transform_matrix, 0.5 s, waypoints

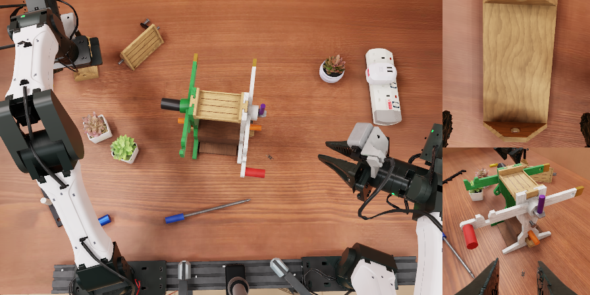R 212 -172 237, 50 76 -41, 84 -54 1, 26. L 520 374 52, 26 4 -97, 17 -98 1, 89. Camera 27 19 880, 30 0 -95, -3 -100 -1
right matrix: 0.219 0.839 0.498 0.212 0.349 -0.544 0.763 -0.172 0.911 0.007 -0.412 0.237; gripper: 0.026
left matrix: 0.951 0.173 0.257 0.520 0.169 -0.985 0.038 0.374 0.260 0.007 -0.966 0.052; gripper: 0.089

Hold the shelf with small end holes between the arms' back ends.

right matrix: 0.218 0.839 0.498 0.213 0.349 -0.544 0.763 -0.172 0.911 0.008 -0.412 0.237
left matrix: 0.955 0.173 0.241 0.522 0.170 -0.985 0.034 0.374 0.243 0.009 -0.970 0.030; gripper: 0.090
